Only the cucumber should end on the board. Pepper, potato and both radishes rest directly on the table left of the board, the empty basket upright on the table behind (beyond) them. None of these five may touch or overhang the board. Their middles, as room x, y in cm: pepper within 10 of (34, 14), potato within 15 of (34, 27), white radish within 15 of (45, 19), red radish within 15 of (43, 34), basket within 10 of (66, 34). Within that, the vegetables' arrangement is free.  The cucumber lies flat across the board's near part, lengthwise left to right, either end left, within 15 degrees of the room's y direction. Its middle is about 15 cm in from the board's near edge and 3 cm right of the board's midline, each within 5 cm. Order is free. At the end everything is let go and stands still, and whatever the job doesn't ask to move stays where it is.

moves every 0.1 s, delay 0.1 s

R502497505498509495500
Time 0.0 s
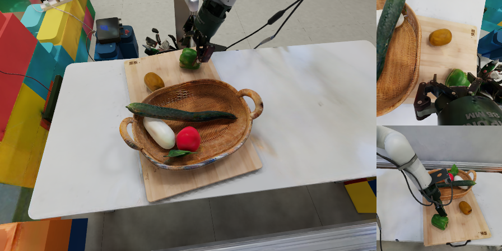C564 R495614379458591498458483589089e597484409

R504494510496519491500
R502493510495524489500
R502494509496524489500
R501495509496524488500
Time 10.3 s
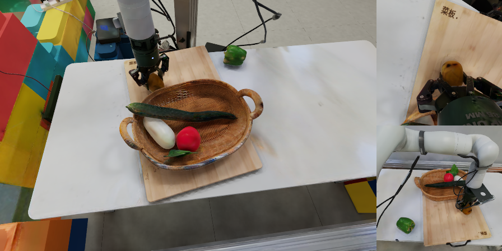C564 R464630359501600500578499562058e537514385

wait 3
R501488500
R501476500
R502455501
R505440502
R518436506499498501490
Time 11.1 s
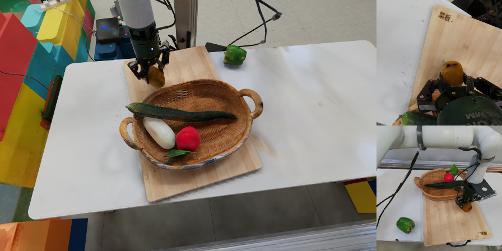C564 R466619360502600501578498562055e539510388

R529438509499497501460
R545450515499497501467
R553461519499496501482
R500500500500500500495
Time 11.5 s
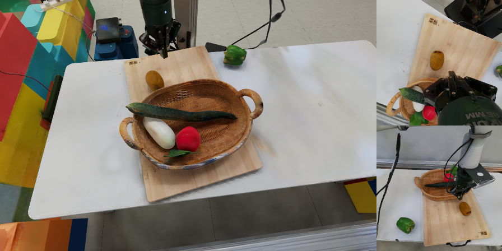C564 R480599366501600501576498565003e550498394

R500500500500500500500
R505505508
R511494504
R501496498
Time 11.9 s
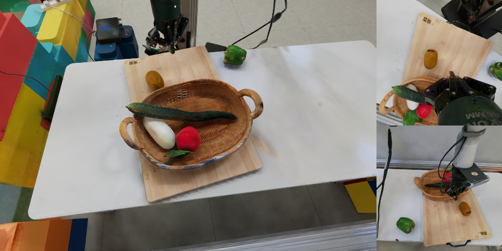C564 R483598367502600502575497566000e555495395

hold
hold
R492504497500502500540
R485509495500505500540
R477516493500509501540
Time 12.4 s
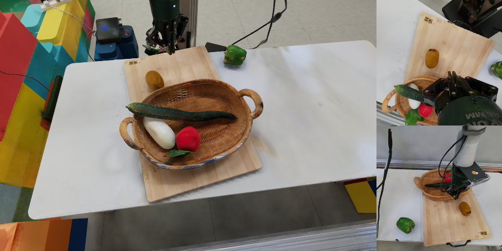C564 R481598366502600501577498564019e554496394

R472519492500512501540
R471520492499512501540
R471520493500512501533
R477516495500508500517
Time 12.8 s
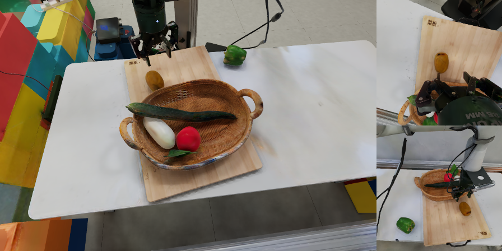C564 R471605362500600500586500551076e545502391

R482513496500504500506
R491507500
R497503500
hold
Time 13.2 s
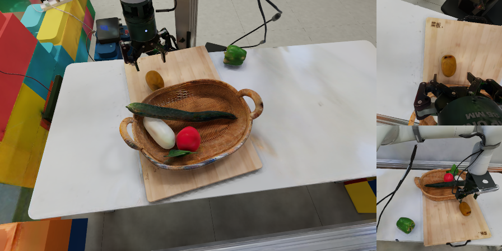C564 R465609360500600500589500546088e540507390

hold
R499513502
R498525502
R500532503
R501533502501500499500
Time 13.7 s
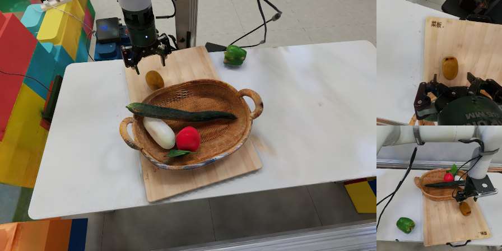C564 R464615361499600499589501545088e539509388

R502529501
R501526501
R501523501
R501521501
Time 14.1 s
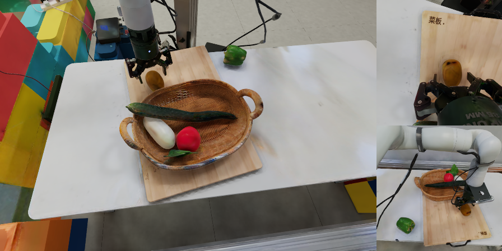C564 R464626361500600500589500545088e539512386

R501512500501500500460
R501504500501500500460
R501500499500500500460
R500500500500500500460
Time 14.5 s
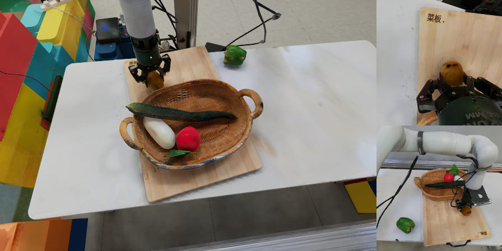C564 R464630361500600501589500545058e538514384

R500500500500500500460
R500500500500500500460
R500500500500500500460
hold
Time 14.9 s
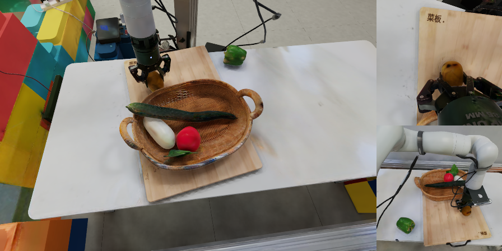C564 R464630361500600500589500545058e539514385

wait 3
R503490501
R506480502
R523471508
R539469514499499500490
R552472517499496500490
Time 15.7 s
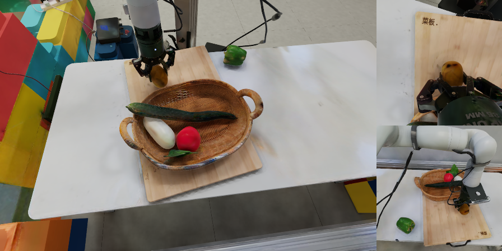C564 R471623364501600501589499546058e545509386

R556475519499495501490
R560480520500494501490
R562482520500493501490
R562486520499493501490
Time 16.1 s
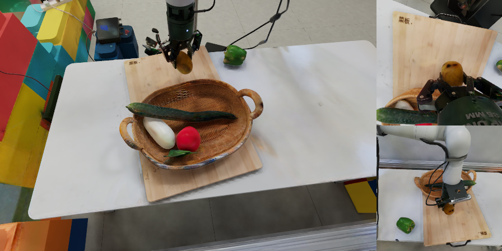C564 R494615373501600501585499552058e567497391

R561487520499492501490
R561488521499491501490
R561488521499491501490
R561489521500492500490
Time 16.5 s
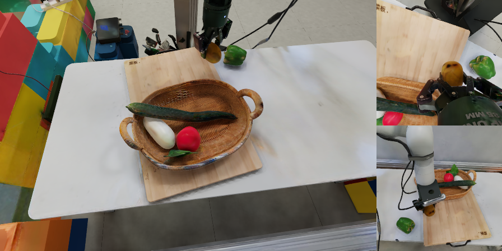C564 R519612383501600501578499562058e592490400

R560490521500492501490
R560493521499491501490
R561495522499491501490
R560501522499492501490
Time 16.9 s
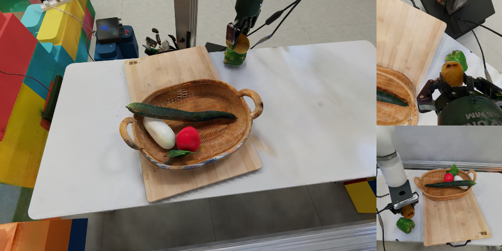C564 R544609392501600501570498571058e616490412

R559506521499493501490
R555519520499494501490
R550529519499494502490
R534538515500496501490
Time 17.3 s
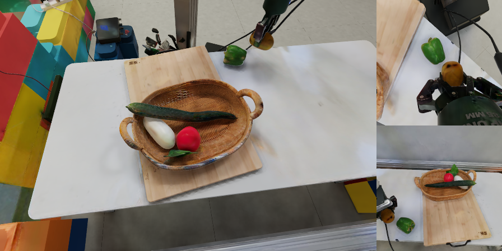C564 R568615401501600500563499578058e639499422

R520543510500498501490
R509535506
R503525506
R500516502
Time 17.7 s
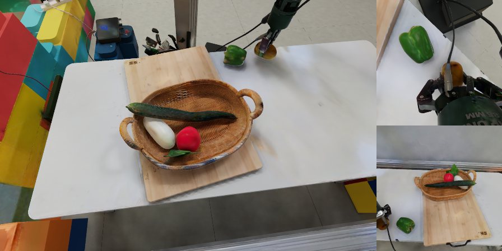C564 R575630404500600500560500580058e649508422

R501513502
R500507501
R500503502
hold
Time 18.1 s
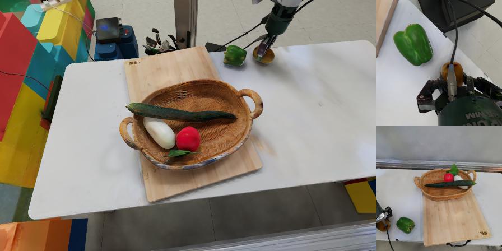C564 R575634404500600500560500580058e649509420

hold
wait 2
R500500500500500500525
R500500500500500500525
R500500500500500500521
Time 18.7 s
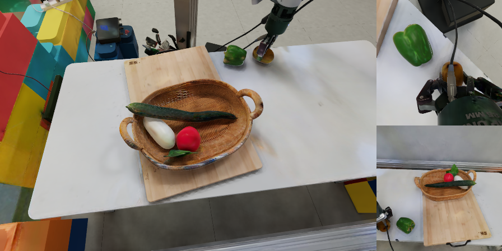C564 R575634404500600500560500580068e649509420

R500500500500500500505
hold
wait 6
R499488499
R499477499
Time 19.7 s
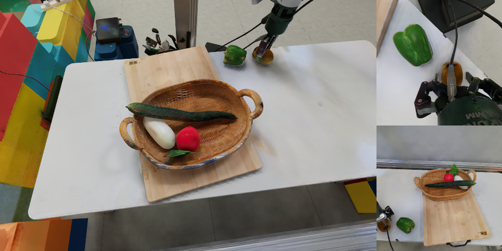C564 R576633405501600501560499580081e648509420

R487464485499499501500
R476457474499497501500
R464462462499494502500
R459470457500493502500
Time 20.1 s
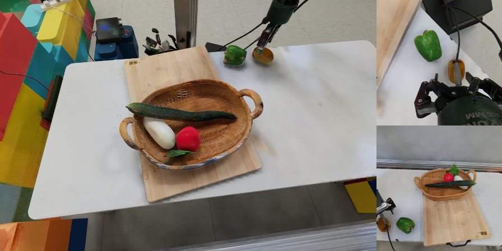C564 R569619398499600501558500582081e643503421

R455479455501491502490
R454484455502489502490
R453489455502488503487
R452491454502488504493
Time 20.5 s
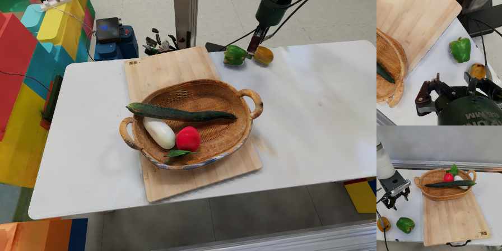C564 R551610380494600501545501589071e627495412

R452493454502488504495
R452495454502487503500
R451496454502487503500
R451496454501487504500
